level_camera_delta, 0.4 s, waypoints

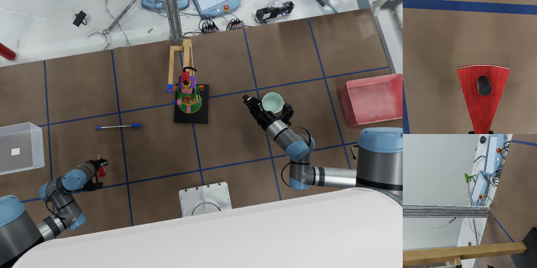R 186 1004 333, -53 36 77, 22 93 -28, 31. L -539 1278 90, -8 94 32, -98 -1 -22, 16. Camera 1347, -1 98 18, 100 1 0

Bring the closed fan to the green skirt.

R500500500500500500501 L648441551498509499484
